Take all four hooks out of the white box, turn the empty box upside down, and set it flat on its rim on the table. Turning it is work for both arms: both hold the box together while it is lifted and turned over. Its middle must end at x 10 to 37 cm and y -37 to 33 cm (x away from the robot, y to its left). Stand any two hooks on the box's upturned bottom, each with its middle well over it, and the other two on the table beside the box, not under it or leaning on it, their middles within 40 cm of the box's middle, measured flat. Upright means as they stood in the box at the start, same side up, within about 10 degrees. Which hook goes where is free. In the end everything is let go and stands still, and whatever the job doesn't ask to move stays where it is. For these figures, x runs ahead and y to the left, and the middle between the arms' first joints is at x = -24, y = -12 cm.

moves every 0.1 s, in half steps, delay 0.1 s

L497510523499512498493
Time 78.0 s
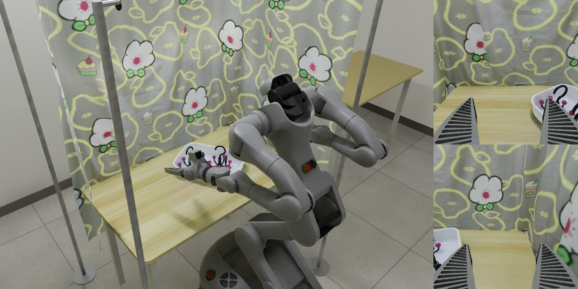C534 R555770679443535574579498562119e643720543 L455767597440532573578503563119e555720470

L497522546497522495493
L494534577496536493482
L493540599496546493487
L487540609494552494480
L485538613493552495487
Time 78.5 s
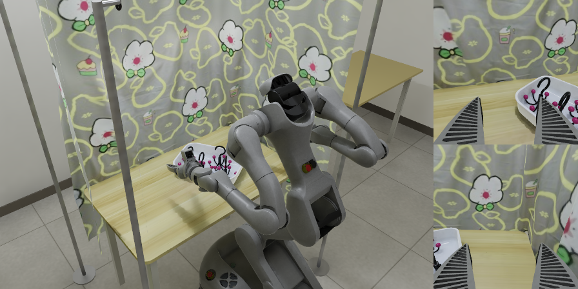C534 R555770679443535574579498562119e643720543 L455776615468539587594499535090e531736474

L481536611491552496479
L480538609490552499487
L479538607490552499480
L474536606491550501487
L468530604492548502480
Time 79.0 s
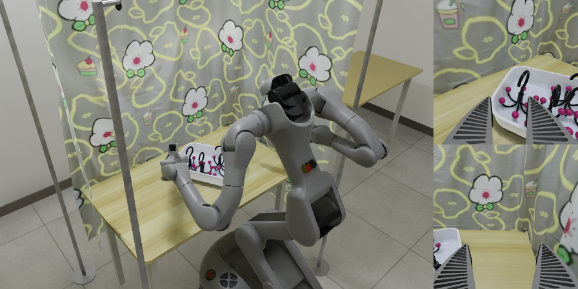C534 R555770679443535574579498562119e643720543 L455790641513547587599494489053e486744493

L463526603491548505488
L458512582494536506488
L455496566499524505494
L474492536500512504500
L484488516
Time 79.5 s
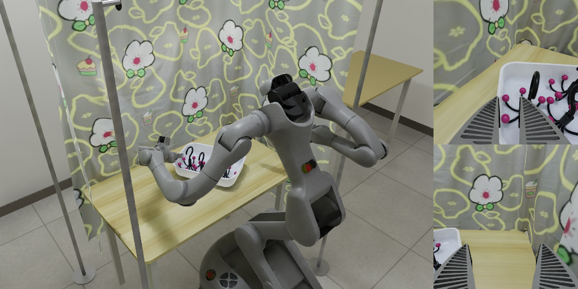C534 R555770679443535574579498562119e643720543 L451796658536552577592493462034e461739518

L498496504
hold
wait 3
L493512508498500501500
L487524517495498503500
L492536523490498503500
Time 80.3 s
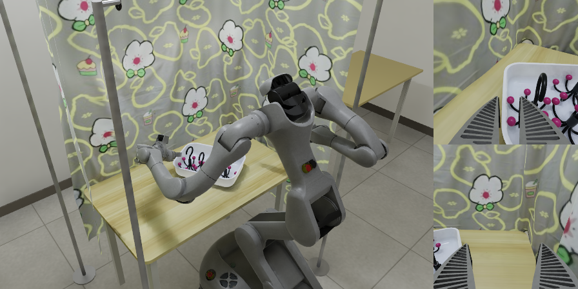C534 R555770679443535574579498562119e643720543 L450798659535554576592494461034e460738522

L499548522489498504500
L499544519491498505500
L500536516493498504500
L500522512497498502466e493494516
L498508508498498501466e492492507
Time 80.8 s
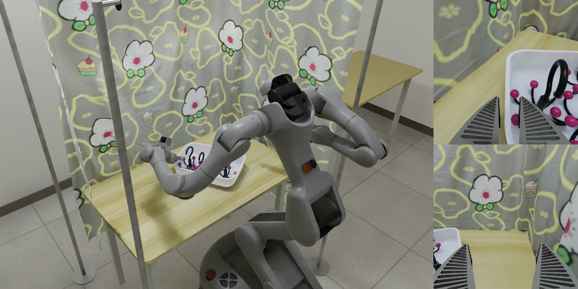C534 R555770679443535574579498562119e643720543 L451808664533561572592495462014e459739528

L494500501498500501486
L493498500500498500490
L495498499500498500490
L496500498500498500490
hold
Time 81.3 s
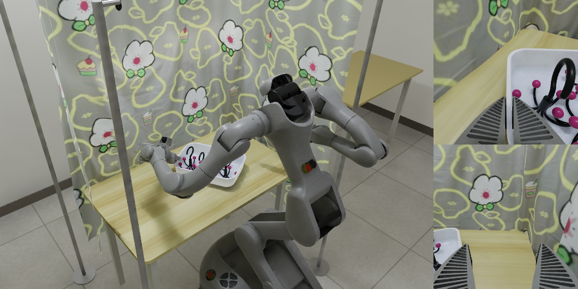C534 R555770679443535574579498562119e643720543 L451808664533561572592495462011e458738528

hold
hold
hold
L494498494500492500490
L492498486500486500490
L493504472499478498490
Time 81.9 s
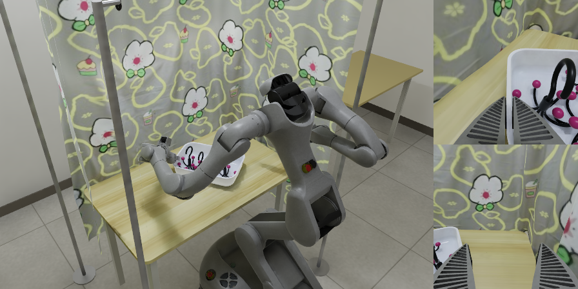C534 R555770679443535574579498562119e643720543 L448807663528561574595495468011e460739524

L492508463499470498490
L498510453499464498490
L507512452498464497490
L516514452498464497490
L517512453498462497490
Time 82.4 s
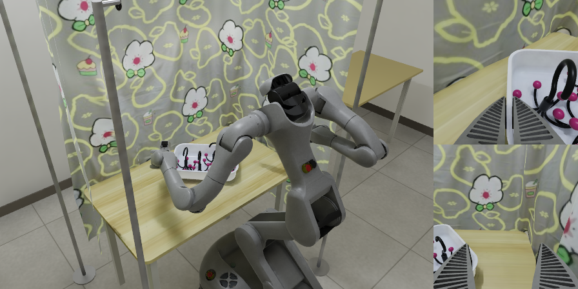C534 R555770679443535574579498562119e643720543 L443807653503561579600496499011e473747511

L521510456500462496490
L524508458501462497490
L526506462501462497490
L525506463501460497490
L526502464501460497490
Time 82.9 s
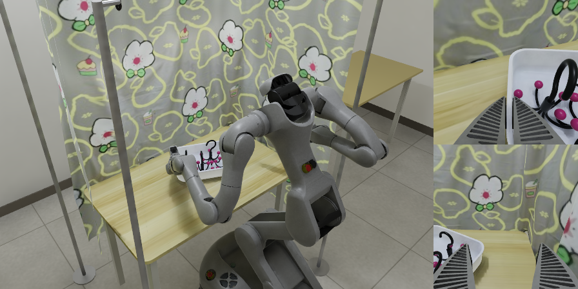C534 R555770679443535574579498562119e643720543 L445808643476561575594496534011e497758505

L532502468502460496490
L534502475502464496490
L530500480501468497490
L522500487502476499490
L517500490502482499490
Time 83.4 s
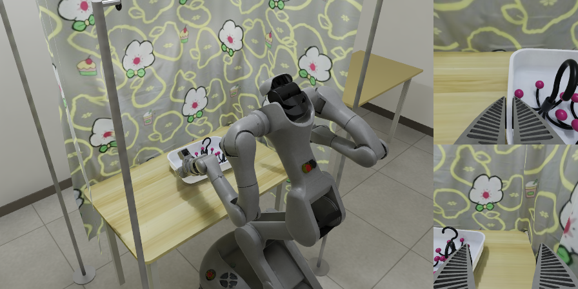C534 R555770679443535574579498562119e643720543 L451808636455561565580495560011e520763507

L509498495502490499524
L505496501502498499524
L501496502500500500520
L501496502
hold
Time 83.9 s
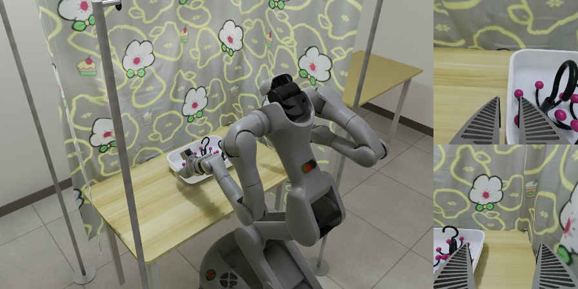C534 R555770679443535574579498562119e643720543 L452808636453561563578495563032e526763508

hold
hold
R481506495500496500490 L503476498504500502500
R459512489497492499490 L506454494507500505500
R429524481495484499475 L513424490512500509500
R408526477495480499481 L517400490517502513500
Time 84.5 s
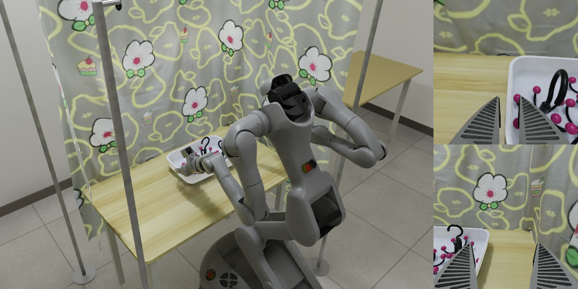C534 R548773677439537570575499566097e643725547 L453799635451556566578494563032e526761504

R394530474494476497470 L529398497516514516500
R390530474495476496480 L541406506515526517500
R395526478496478498472 L552442514507538517500
R400526479496478498483 L562472519503544512500
R424518484498484497484 L553492515501536509505
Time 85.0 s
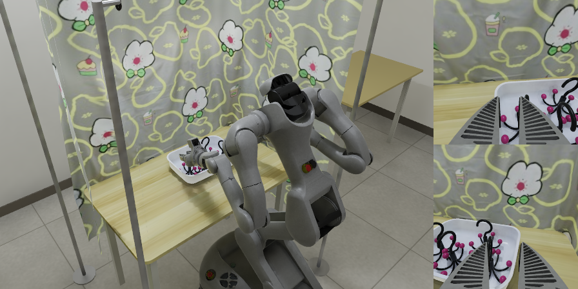C534 R523781669428542555561502579046e641742560 L463780637462543582591499542032e523755491

R446512490499488498494 L539498512500528507505
R473506497 L522504506499514503500
R490502499 L510504501
R496502498 L504502500
R498502497 L504502500
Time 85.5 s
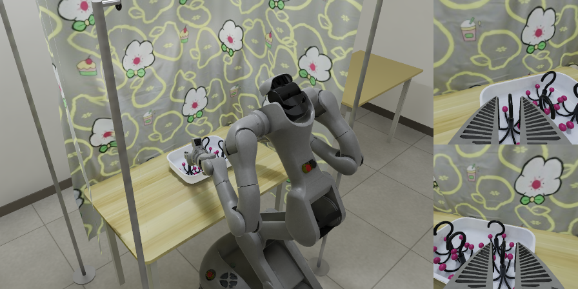C534 R516782668425543551557501582039e638750567 L468779638470542586595502532036e517752486

R498502497 L503502501
R498502497
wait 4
R487516505 L496516514
R475532512 L492532526
R466538522 L484540537
R463540528 L477544541
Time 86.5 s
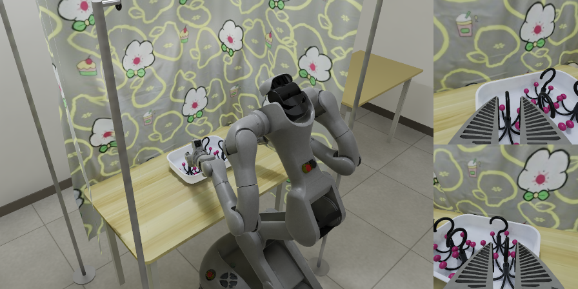C534 R512789669425544549556503583039e635752569 L468786642472542586595501531036e515753489

R468536528 L478538538
R471530526 L480532533
R482514517503502501460 L484514521502500503464
R494500510503502501460 L489502509501500502464
R500494507503502501481 L495496503501500502483
